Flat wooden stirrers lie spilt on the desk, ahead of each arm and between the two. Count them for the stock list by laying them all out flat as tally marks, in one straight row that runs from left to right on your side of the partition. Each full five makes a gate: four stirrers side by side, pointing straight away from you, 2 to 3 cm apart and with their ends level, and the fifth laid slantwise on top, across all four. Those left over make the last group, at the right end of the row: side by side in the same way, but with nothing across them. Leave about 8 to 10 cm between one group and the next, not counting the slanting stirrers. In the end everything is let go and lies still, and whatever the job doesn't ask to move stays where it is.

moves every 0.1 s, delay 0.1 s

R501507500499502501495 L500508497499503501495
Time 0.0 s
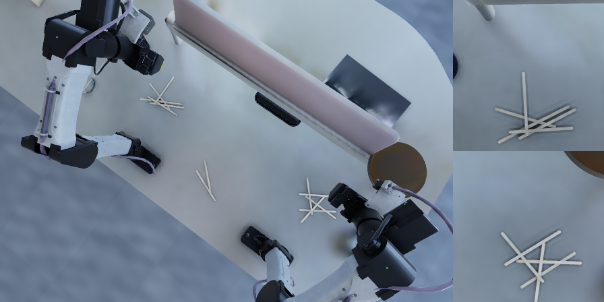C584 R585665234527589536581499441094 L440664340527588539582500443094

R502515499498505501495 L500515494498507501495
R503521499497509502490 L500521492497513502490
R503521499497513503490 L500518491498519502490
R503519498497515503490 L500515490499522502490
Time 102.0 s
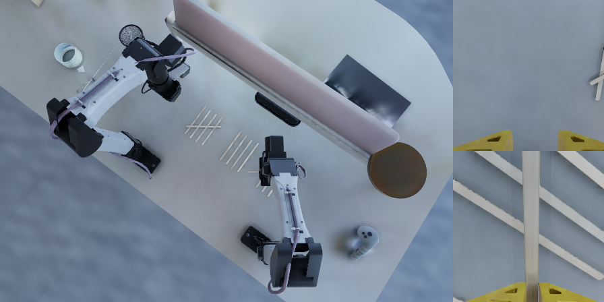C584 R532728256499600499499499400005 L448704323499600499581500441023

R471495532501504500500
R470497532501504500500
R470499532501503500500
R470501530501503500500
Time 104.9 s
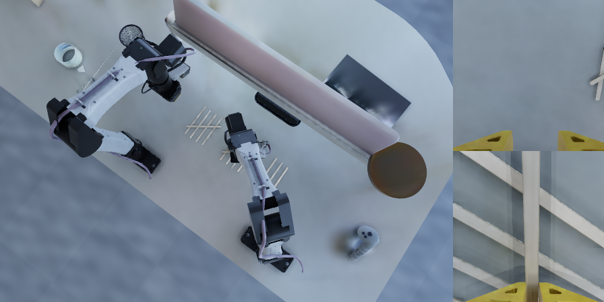C584 R508736275499600498497498400005 L448704323499600499581500441023

hold
hold
R501500500500500500519
R501500500500500500519
R501499500500500500512
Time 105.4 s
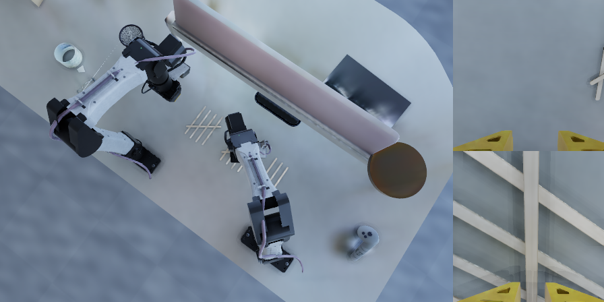C584 R508736275499600498497498400017 L448704323499600499581500441023

hold
R503489502503500500500
R505479505505500501500
R513470498505500501500
R522462491505500501500
R529459485505499501500
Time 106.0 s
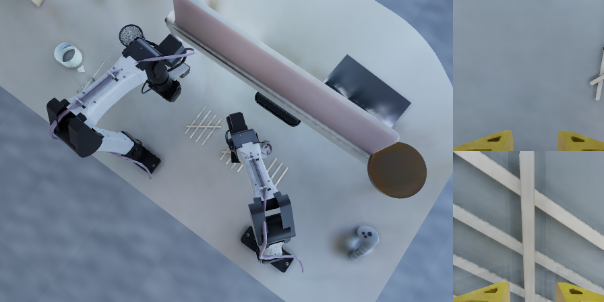C584 R510733275499600499496499400023 L448704323499600499581500441023

R532465478503498500500
R533474471500497500500
R533479468499496500500
R522486476499496500500
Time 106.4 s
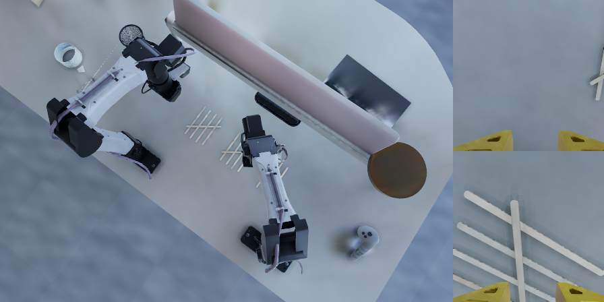C584 R520722270498600502494502400023 L448704323499600499581500441023

R522486476500496500500
R525486472499496500500
R521488474499497499500
R523486476500496499500
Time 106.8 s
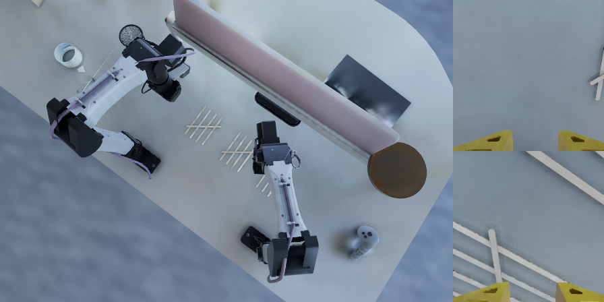C584 R528718264498600501494501400023 L448704323499600499581500441023

R526487472499496499500
R522491475499496499500
R523489475500496499500
R526489471499496499500
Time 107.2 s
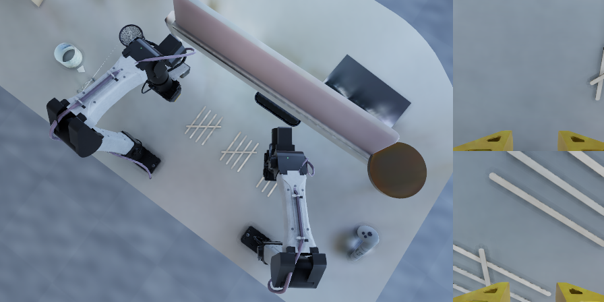C584 R535714259498600501494501400023 L448704323499600499581500441023

R521492474499496499500
R523490474499496499500
R525490471498496499500
R520493475499496499500
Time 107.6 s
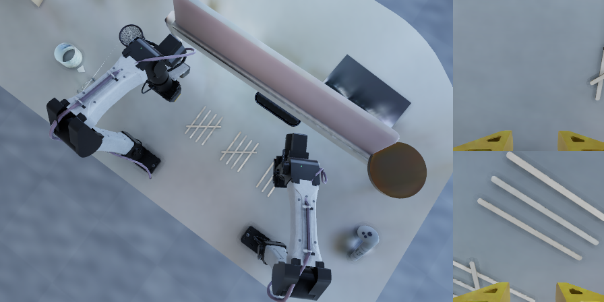C584 R543710254498600501494500400023 L448704323499600499581500441023

R521492474500495499500
R525492470499495499500
R520494474498496499500
R518495476499495499500
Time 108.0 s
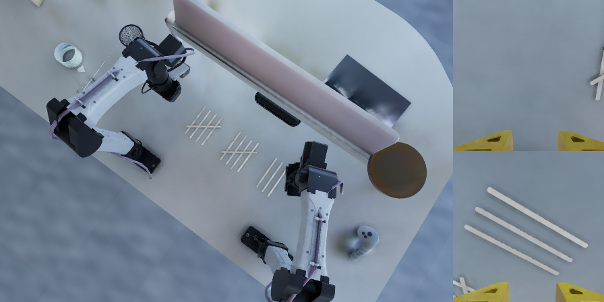C584 R552707247498600501493500400023 L448704323499600499581500441023

R517495476498495499500
R520494475499496499500
R512496481499495499500
R510496483500495499500
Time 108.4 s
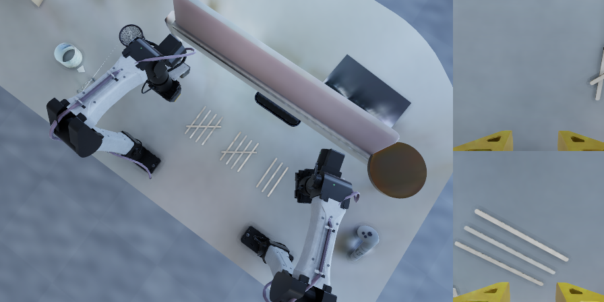C584 R558705243498600500493500400023 L448704323499600499581500441023

R509497484499496499500
R510496484500497499500
R508496485500496499500
R506495487500496499500
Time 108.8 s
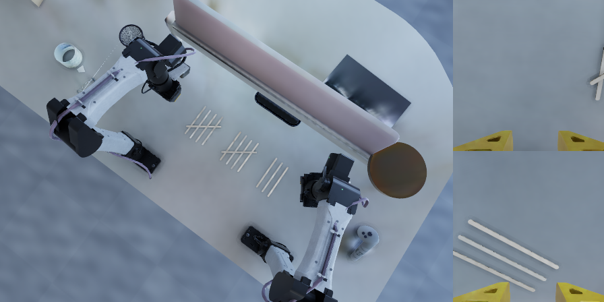C584 R561705240497600499494499400023 L448704323499600499581500441023

R503496489500497499500
R504496490501497498500
R505495490501497498500
R506495488501498498500
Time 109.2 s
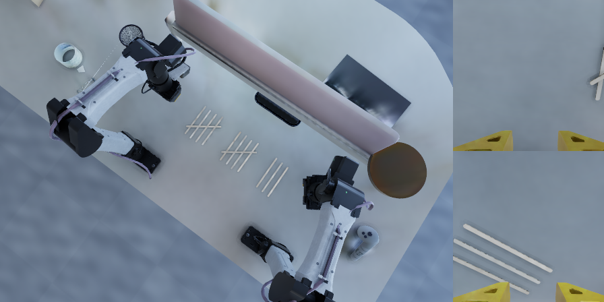C584 R563704238497600499495499400023 L448704323499600499581500441023

R504496490
R502496491
R500497492500497499500
R500497493
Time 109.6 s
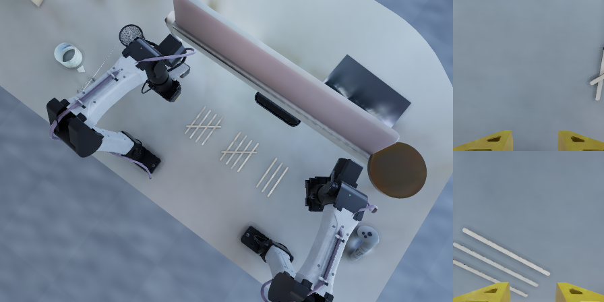C584 R565704237497600499496499400023 L448704323499600499581500441023

R500497493
R499497494
R499498494
R499500495
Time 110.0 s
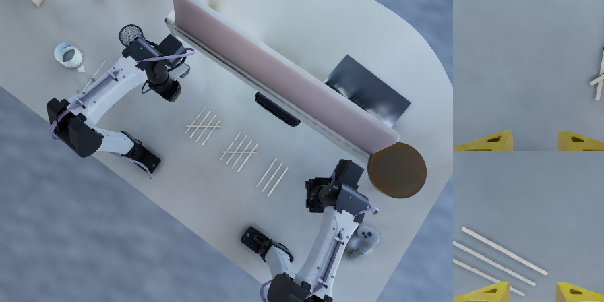C584 R565703237498600500497500400023 L448704323499600499581500441023

R500502496
R500503496
R500502497
R500502498
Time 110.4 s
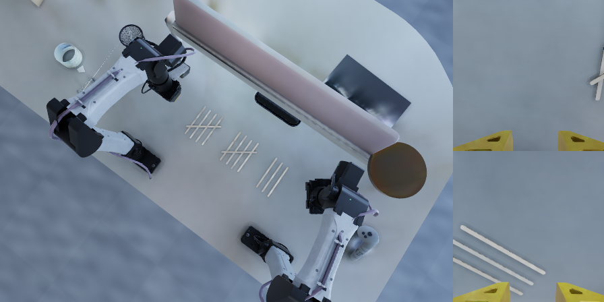C584 R564703236498600500498500400023 L448704323499600499581500441023

hold
hold
hold
hold
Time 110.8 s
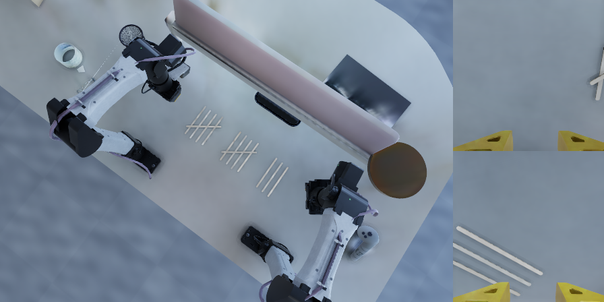C584 R564703235498600499498499400023 L448704323499600499581500441023

hold
hold
hold
hold
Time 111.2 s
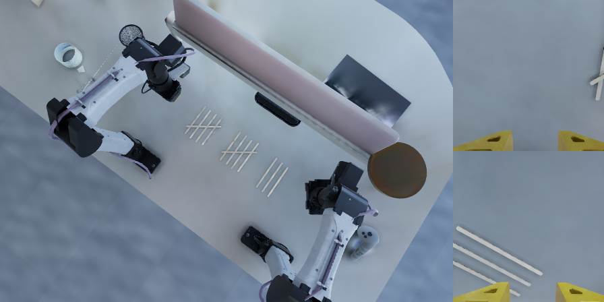C584 R564703235498600499498499400023 L448704323499600499581500441023

hold
hold
hold
hold
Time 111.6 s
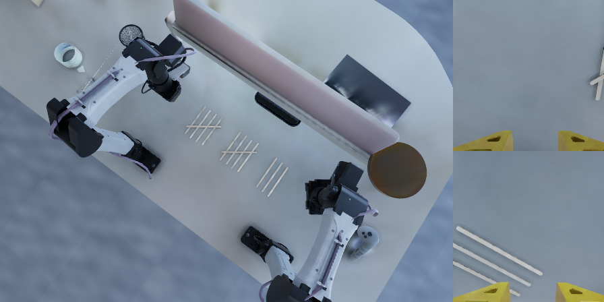C584 R564703235498600499498499400023 L448704323499600499581500441023

hold
hold
hold
hold
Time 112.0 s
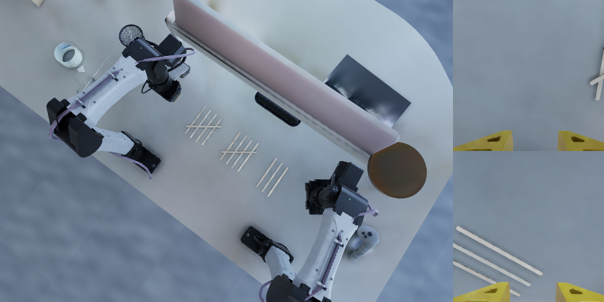C584 R564703235498600499498499400023 L448704323499600499581500441023

done
